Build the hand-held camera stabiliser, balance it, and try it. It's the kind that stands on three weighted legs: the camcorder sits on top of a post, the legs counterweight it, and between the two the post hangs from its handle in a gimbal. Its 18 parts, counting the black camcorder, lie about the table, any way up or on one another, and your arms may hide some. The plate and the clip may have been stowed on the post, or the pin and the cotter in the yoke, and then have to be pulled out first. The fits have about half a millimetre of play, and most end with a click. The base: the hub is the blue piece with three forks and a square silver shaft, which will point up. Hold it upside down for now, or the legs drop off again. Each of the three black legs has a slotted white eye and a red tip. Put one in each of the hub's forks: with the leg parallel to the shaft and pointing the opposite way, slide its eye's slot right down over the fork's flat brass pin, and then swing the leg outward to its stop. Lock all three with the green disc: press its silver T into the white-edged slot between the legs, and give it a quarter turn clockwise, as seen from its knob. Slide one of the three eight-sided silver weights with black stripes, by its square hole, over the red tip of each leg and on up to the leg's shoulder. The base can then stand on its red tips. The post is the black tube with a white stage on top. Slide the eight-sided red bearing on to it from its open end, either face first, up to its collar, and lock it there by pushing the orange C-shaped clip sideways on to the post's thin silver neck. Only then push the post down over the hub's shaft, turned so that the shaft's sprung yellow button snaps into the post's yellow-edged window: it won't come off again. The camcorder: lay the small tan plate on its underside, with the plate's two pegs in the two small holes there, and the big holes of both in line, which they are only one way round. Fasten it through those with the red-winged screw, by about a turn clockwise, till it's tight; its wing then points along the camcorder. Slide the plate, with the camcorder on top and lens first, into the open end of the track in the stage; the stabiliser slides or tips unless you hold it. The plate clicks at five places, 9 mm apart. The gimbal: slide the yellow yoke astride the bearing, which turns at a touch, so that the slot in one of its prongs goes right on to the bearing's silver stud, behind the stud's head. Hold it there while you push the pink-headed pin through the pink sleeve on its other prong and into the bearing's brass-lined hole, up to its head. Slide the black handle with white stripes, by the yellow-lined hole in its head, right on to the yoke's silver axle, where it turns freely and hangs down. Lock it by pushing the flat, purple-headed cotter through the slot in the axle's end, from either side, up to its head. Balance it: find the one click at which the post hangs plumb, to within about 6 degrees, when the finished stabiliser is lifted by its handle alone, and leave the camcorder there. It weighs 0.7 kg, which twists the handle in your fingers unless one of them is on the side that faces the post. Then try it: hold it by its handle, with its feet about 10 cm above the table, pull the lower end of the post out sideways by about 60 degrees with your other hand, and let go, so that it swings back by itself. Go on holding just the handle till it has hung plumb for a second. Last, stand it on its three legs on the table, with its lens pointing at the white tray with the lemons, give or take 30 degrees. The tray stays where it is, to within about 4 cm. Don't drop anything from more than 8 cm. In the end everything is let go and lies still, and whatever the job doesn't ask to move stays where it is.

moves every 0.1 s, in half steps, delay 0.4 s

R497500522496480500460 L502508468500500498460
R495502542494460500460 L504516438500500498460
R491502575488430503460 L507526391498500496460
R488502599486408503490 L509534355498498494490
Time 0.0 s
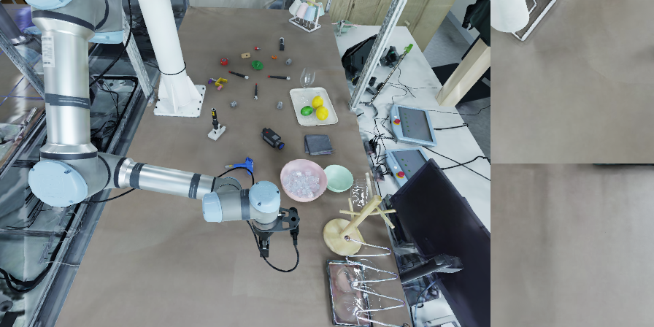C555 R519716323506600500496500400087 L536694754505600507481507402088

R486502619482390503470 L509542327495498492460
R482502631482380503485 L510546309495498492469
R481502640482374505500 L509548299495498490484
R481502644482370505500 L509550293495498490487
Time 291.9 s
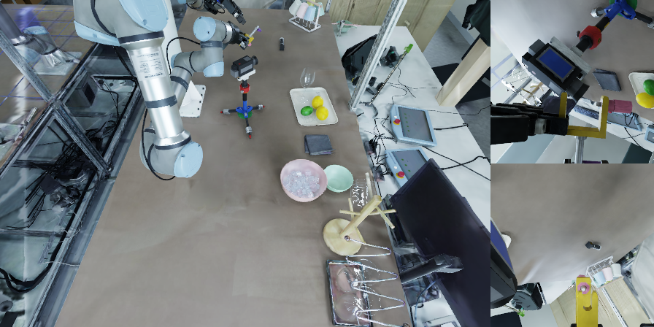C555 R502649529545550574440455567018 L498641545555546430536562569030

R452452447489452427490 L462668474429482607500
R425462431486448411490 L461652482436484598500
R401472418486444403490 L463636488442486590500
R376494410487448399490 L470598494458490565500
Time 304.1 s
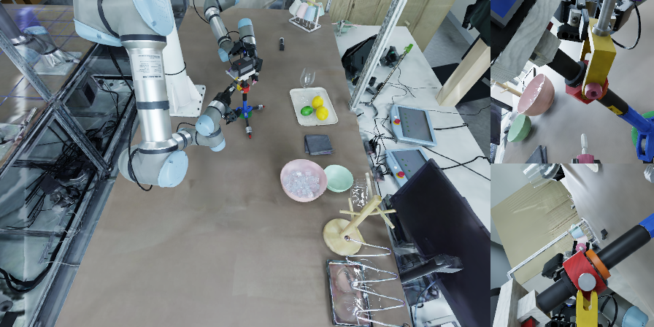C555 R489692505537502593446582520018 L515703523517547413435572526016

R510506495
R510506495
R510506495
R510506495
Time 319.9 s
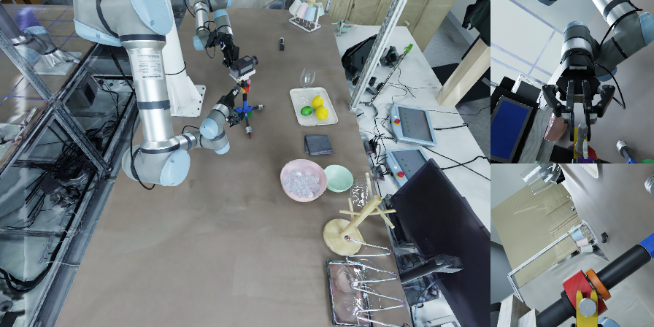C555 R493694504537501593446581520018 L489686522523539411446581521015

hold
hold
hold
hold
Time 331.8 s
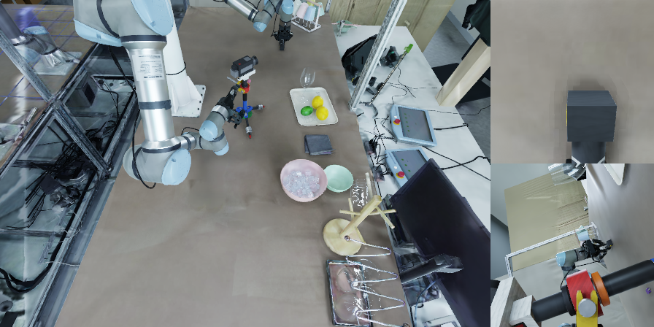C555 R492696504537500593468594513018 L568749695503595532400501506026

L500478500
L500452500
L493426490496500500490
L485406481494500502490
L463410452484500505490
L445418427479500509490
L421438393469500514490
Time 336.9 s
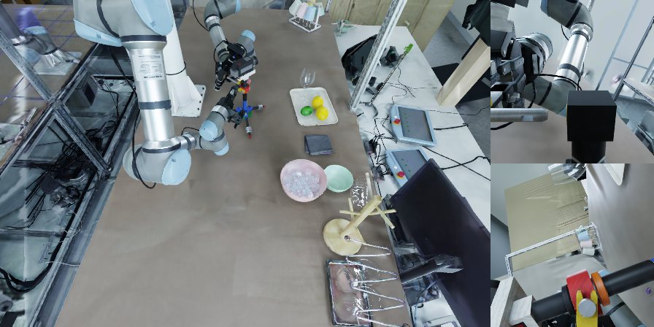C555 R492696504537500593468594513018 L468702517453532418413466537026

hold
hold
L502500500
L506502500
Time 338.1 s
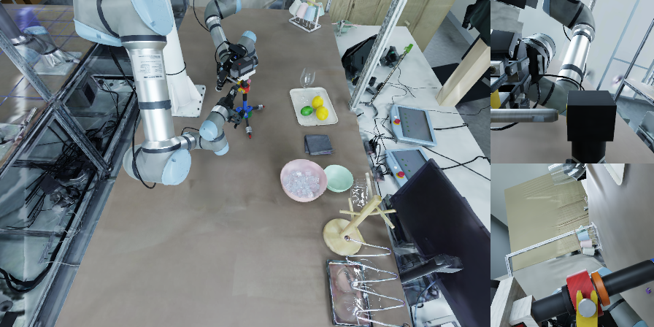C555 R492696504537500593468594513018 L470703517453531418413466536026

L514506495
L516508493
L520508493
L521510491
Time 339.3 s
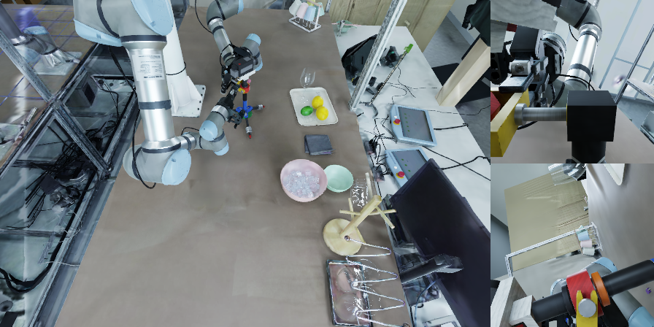C555 R492696504537500593468594513018 L476705514453531418413466536026

L523508490
L520508493
L516506495
L512504495
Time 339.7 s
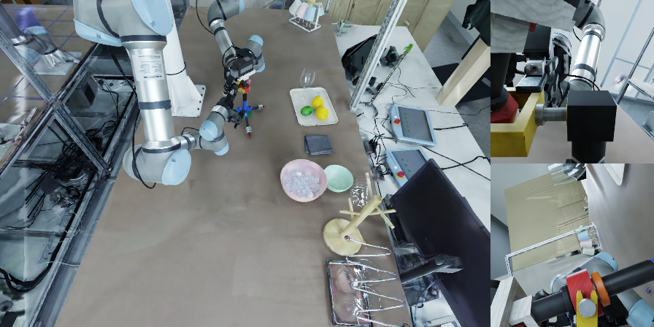C555 R492696504537500593468594513018 L480706513453531418413466536026

L508504497
L504502498
hold
hold
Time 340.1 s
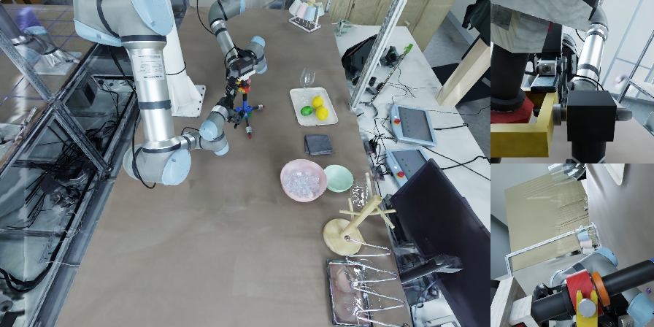C555 R492696504537500593468594513018 L482707512453531418413466536026

hold
L500500500502500500514
L500500500502498500514
L500500500502498500514
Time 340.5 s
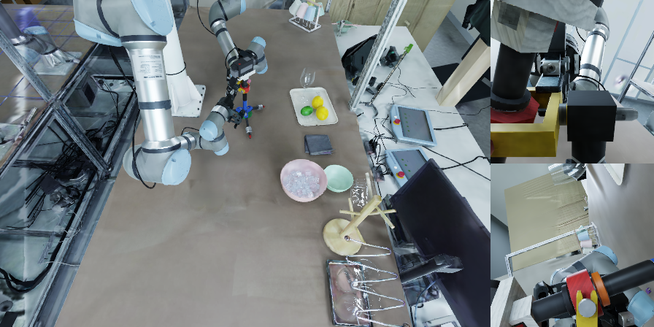C555 R492696504537500593468594513018 L482708512453531418413466536026

L500500500500498500514
L500500500500500500514
hold
hold
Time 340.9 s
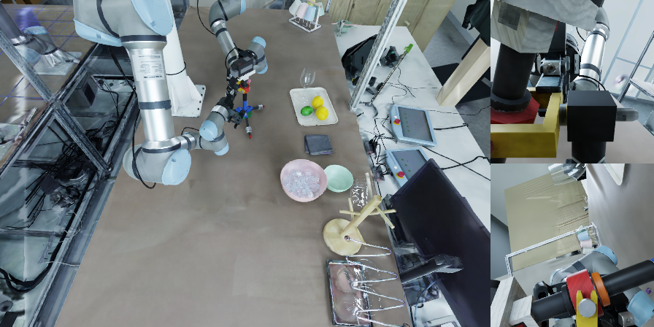C555 R492696504537500593468594513018 L482708512453532418413466536026

hold
hold
hold
hold
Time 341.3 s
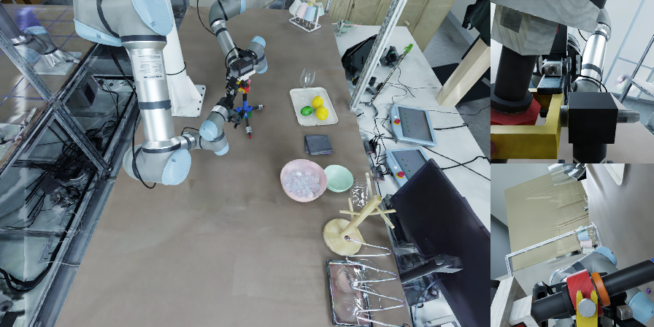C555 R492696504537500593468594513018 L483707511454532417413466536040

hold
hold
hold
hold
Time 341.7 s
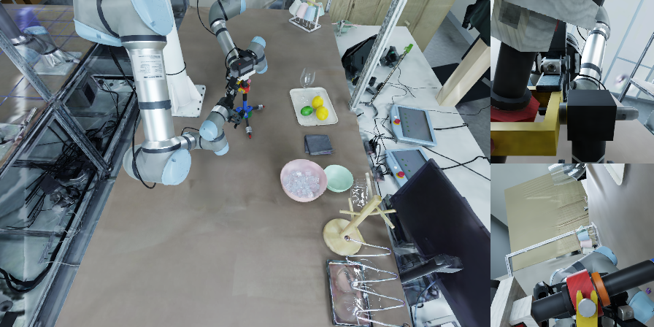C555 R492696504537500593468594513018 L482708512453532418413466536040

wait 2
L511492519
L523486539
L535480570502498498489
L544478597504498498489
L540494630514494493489
L534508652523490490490
R500500502500506500490 L521528677533484486493
R500500506500514500490 L512542694541482481500
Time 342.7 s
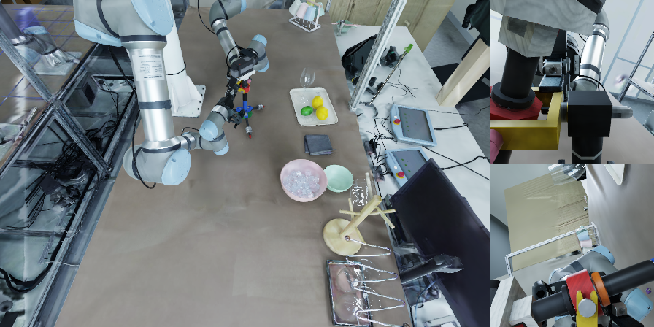C555 R492696504537500593468594513018 L485706517453532418413466536040

R501500508500526500490 L507550704547480479500
R499500512500534500490 L504554710549480477500
R499500512500542500490 L502556714551478477500
R499500514500546500490 L502556716551478477500
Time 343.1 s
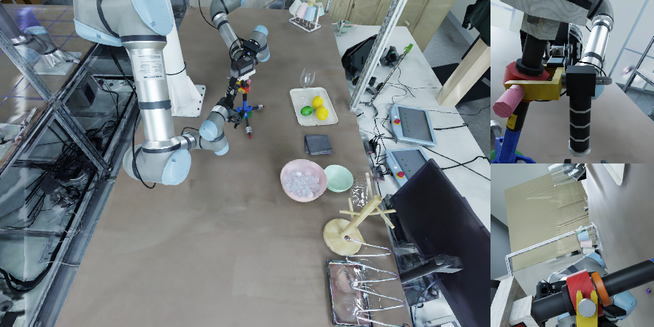C555 R492696504538500592468594514018 L489707535459543420410466528029

R501500514500548500490 L502556718551478477500
R501500514498550500490 L502556720551480477500
R501500514498550500490 L504556720553480477500
R501500514498548500490 L504556720553480477500
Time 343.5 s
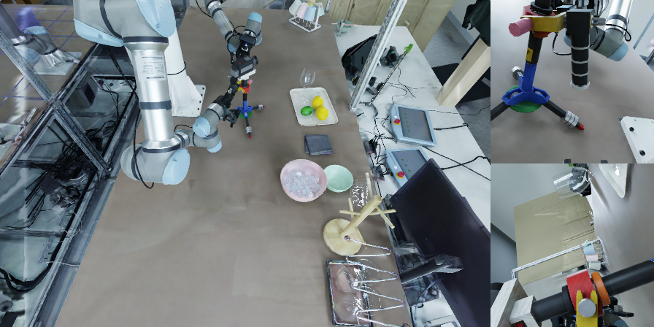C555 R492696506551499586470594519018 L489714560471562427405471513029

R501500512498544500490 L504554720553480477500
R501500510500540500490 L502554720551480477500
R500500506500528500490 L502554716551480477500
R500500504500520500490 L502552714549480479500
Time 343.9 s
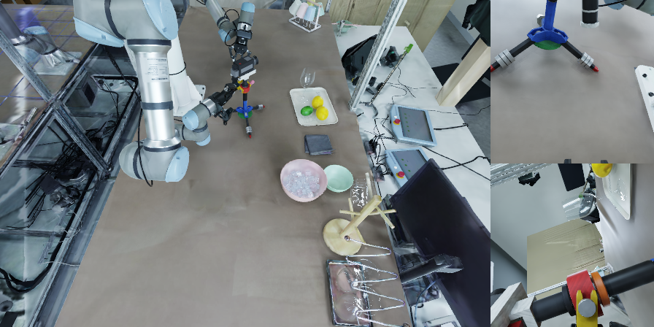C555 R492696508568499573475594524018 L490721586484578440402479499029

R500502502500510500490 L501548696545482481500
L501542676541484481500
L500530628529488486500
L499518584519492491500
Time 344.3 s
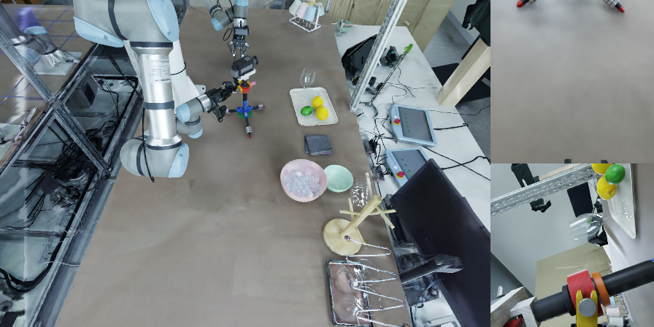C555 R492696509578499562479594528018 L490728612496590457401490487029

L499508546512496495500
L500504524506498498500
L499502512
L498500506
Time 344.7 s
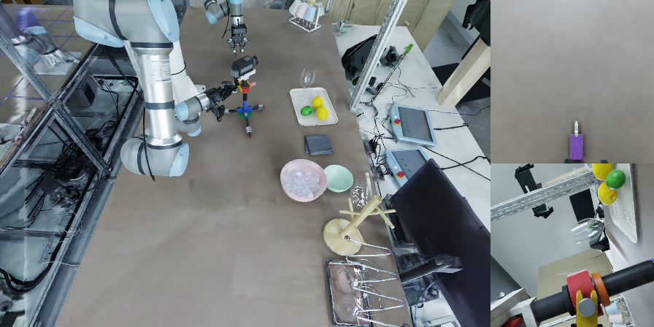C555 R493696509580499561479594528018 L491733631505596472402499480029

hold
hold
hold
hold
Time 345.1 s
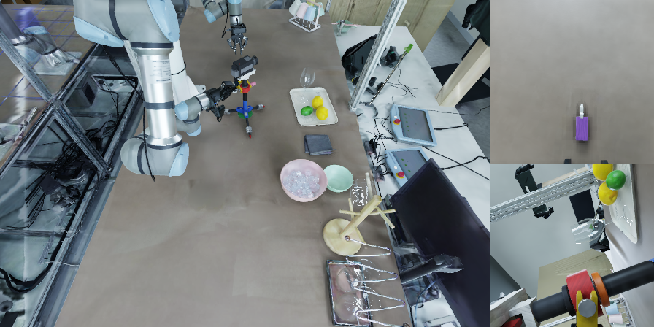C555 R493696509580499561479594528018 L491734634506596474402501479029

hold
L505528480
L509556459
L513574451
L515584449498502500500
L511582457
L510578465
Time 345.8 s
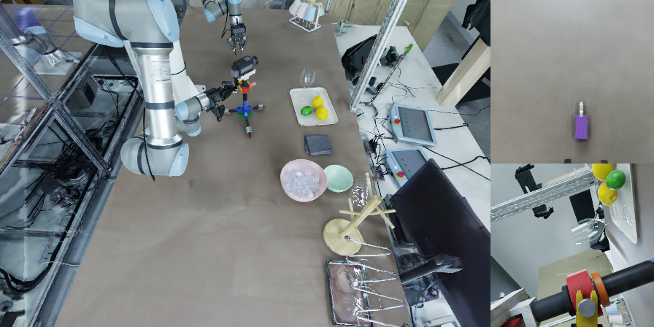C555 R493696509580499561479594528018 L491735633506596474402501479029

L506558476
L503540486
L501524492
L502512496
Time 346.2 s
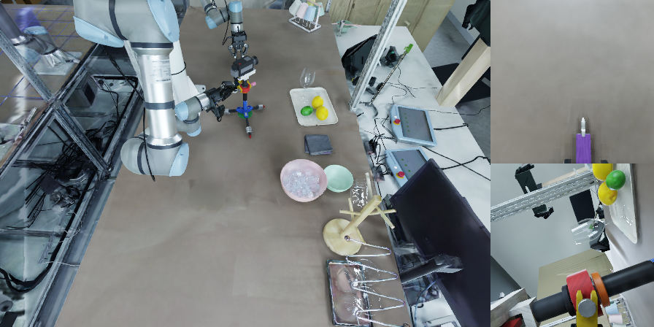C555 R493696509580499561479594528018 L492745627506596474402501480029

L502506498
L502504498
hold
hold
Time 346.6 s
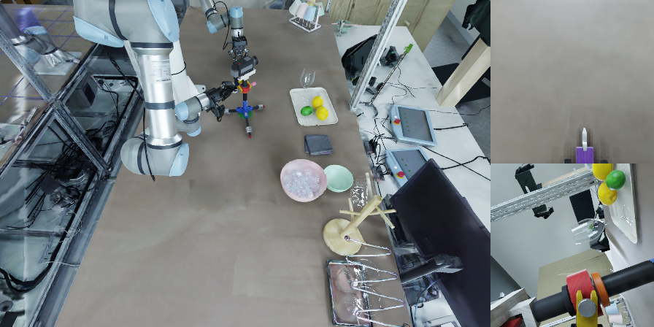C555 R493696509580499561479594528018 L492749626506596473402500480029

hold
hold
hold
L500498500500500500471
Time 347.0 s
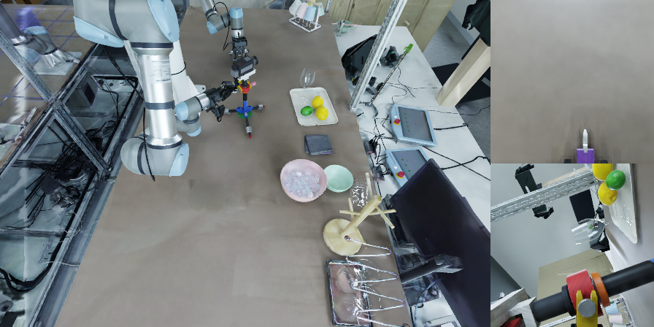C555 R493696509580499561479594528018 L493750626506596473402501480029

L500498500500500500471
L500498500500500500471
hold
L500498500500500500478
L500498500500500500485
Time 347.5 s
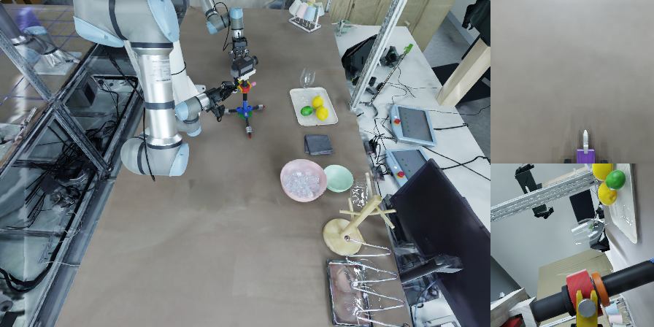C555 R493696509580499561479594528018 L493750626506596473402501480029

L500500502500500500485
L500500502500500500485
hold
hold
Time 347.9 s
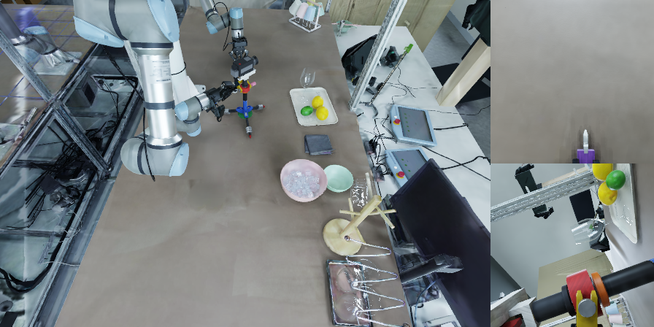C555 R493696509580499561479594528018 L493749626506596473402500480015

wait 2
L500476500
L500452498
L503424484498504494490
L504402468497508490490
L510396433492520476490
L516396403488530465490
L521402366481540451490
L524408338478550441490
L526408316474554434490
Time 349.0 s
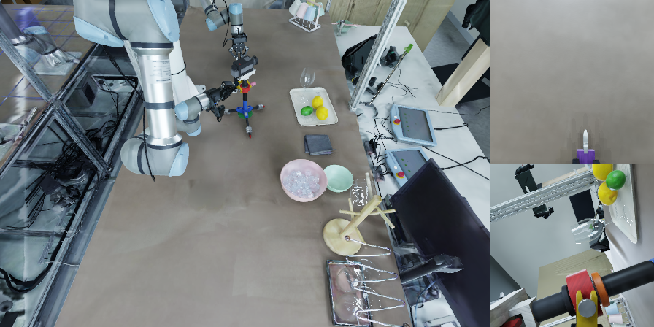C555 R493696509580499561479594528018 L493740623508596472402503482015

L526408306473558430490
L525406302471558428490
L525404302471558428490
L525402304471558428490
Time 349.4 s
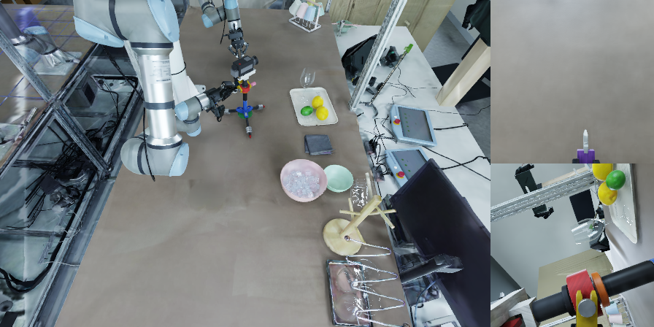C555 R493696509580500561479594528018 L496729607522590462403523499015

L523402304473558428490
L523400304473558428490
L524398306473558428490
L522400308473556430490
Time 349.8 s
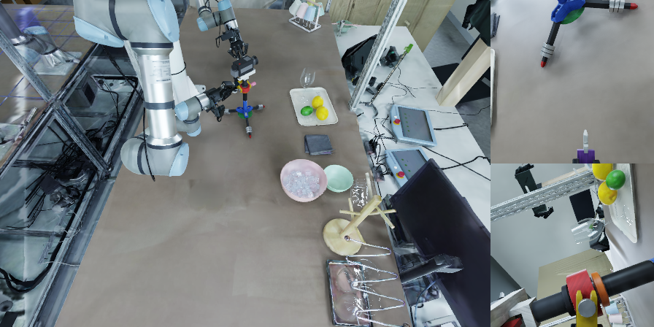C555 R492696509580499561479594528018 L499717583535576445416552517015

L522400312473556430490
L519408326476550435490
L518414341476546441490
L502434370483536455490
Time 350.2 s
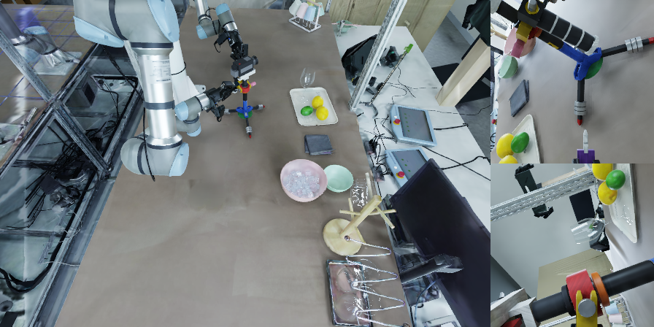C555 R492696509580499561479594528018 L502706560539557428441576528015

L489450392486526467490
L475468419493516478490
L466482440495510486490
L469492460498506494490
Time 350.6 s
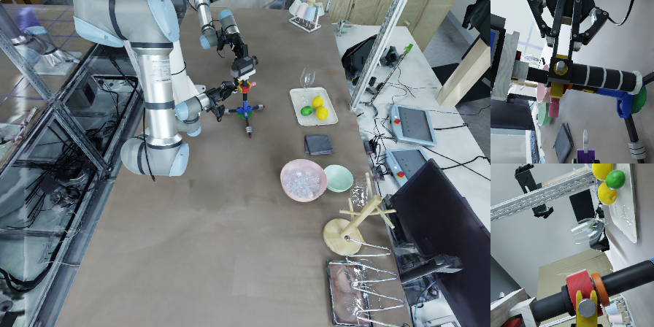C555 R492696509580499561479594528018 L505695540535539415469591529015

L478496473
L487498485
L493500490
L496500494
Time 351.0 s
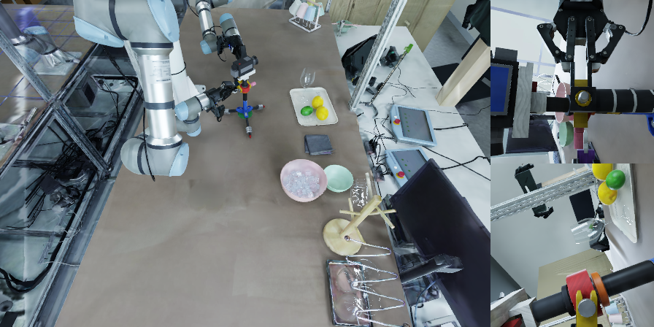C555 R492696509580500561479594528018 L502691531533533411479594527015

L498502496
L498502496
hold
hold
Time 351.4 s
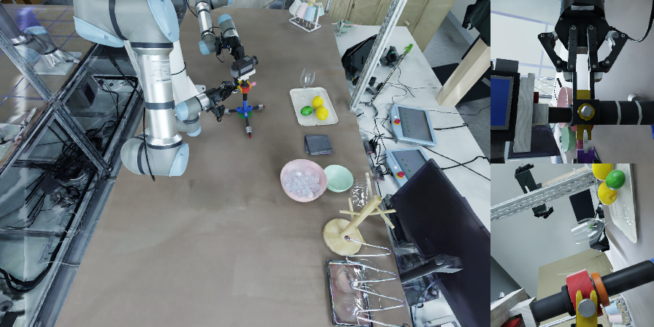C555 R492696509580500561479594528018 L501691529532533411480594527015

hold
hold
hold
L498500500
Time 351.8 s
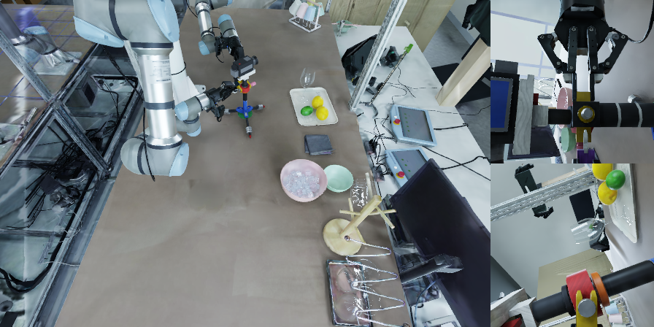C555 R492696509579500561479594528018 L500691529532533411480594527015

L496498500
L496498500
L494498500
L494498498
L492498499
L494498498500500498490
L494498498
L494498498
L494498498
L494498498
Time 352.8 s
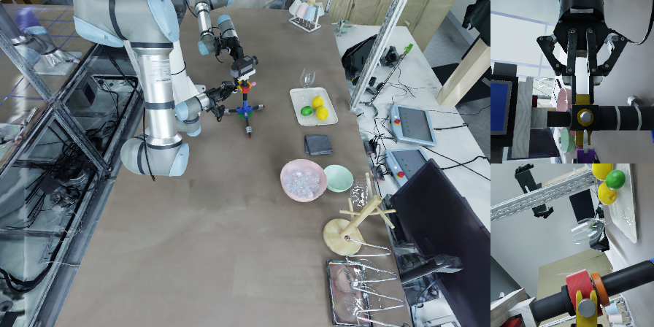C555 R492696509579500561479594528018 L499691528532533411480594527015

L494498498
L494498496
L494498496
L494498496
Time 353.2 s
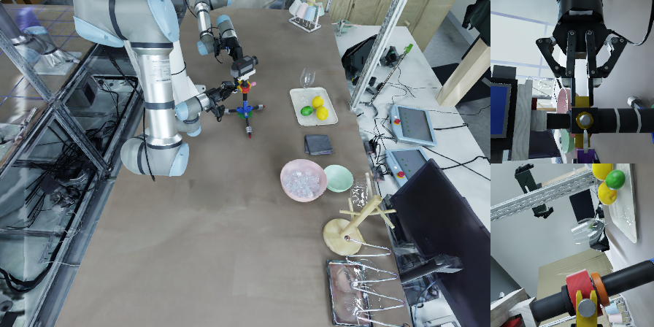C555 R492696509579500561479594528018 L499691528532533411480594527015

L494498494
L494496494
L494496494
L494496494
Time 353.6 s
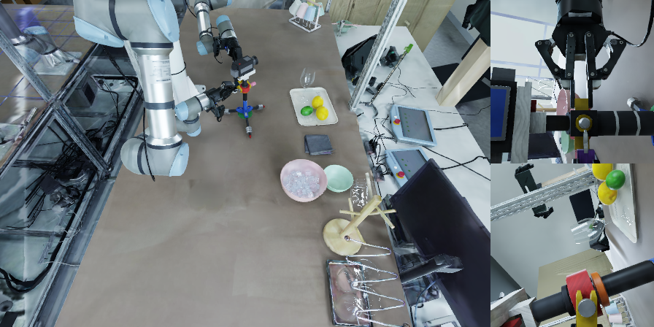C555 R492696509579500561479594528018 L498691528533533411481594528015

L494496494
L494498496
L494498496
L492498497
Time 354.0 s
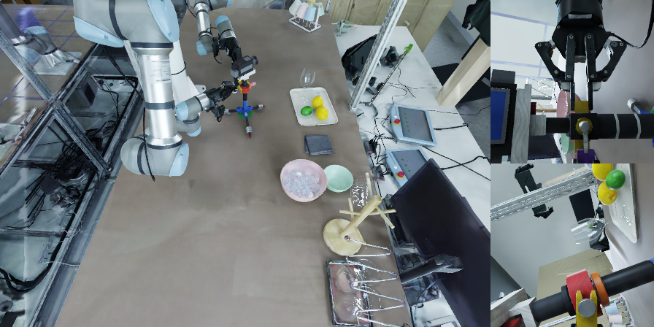C555 R492696509579500561479594528018 L497691527533533411481594527015

L492498495
L492498495
L500500500
L500500500
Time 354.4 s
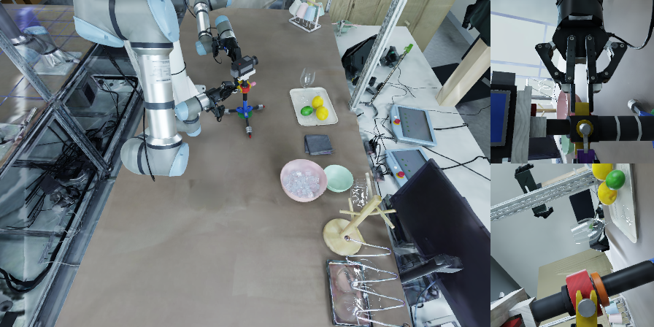C555 R492696509579500561479594528018 L497691527533533411481594527015

hold
hold
L500500500
L498500498
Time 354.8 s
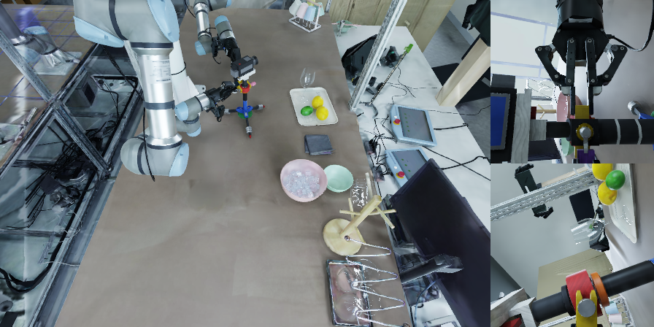C555 R493696509580500561479594528018 L496691526533532411481594527015

hold
L496500496
L496500496
L494500494
L492500495
L494500494
L492500495
L492500495
L492500495
L492500495
L492500495
L492500495
L492500495
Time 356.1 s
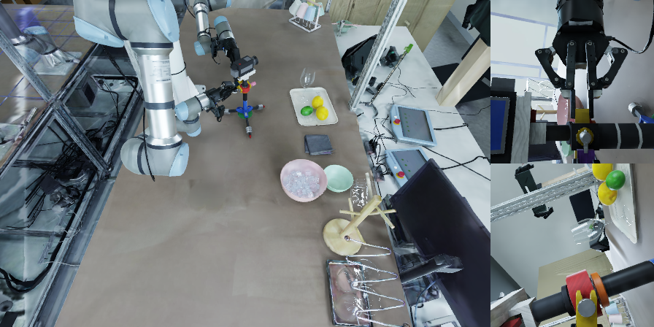C555 R493696509580500561479594528018 L495691526533532411481594527015

L492500495
L500500500
hold
hold
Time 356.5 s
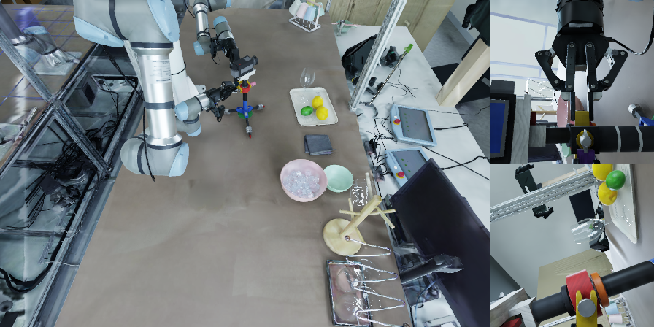C555 R493696509580500561479594528018 L495691525533532411481594527015

hold
hold
hold
hold
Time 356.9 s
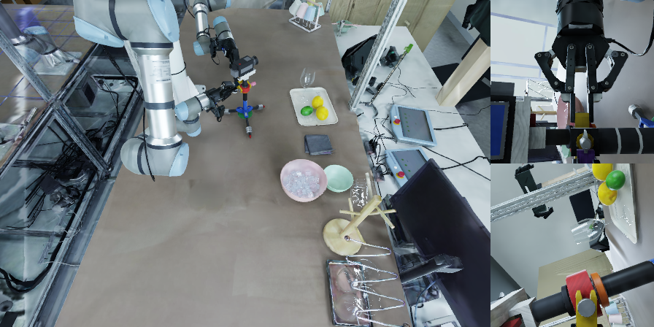C555 R493696509580500561479594528018 L494691525532532411481594527015

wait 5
L498500498
L496500496
L494500496
L492500495
L492500495
L492500495
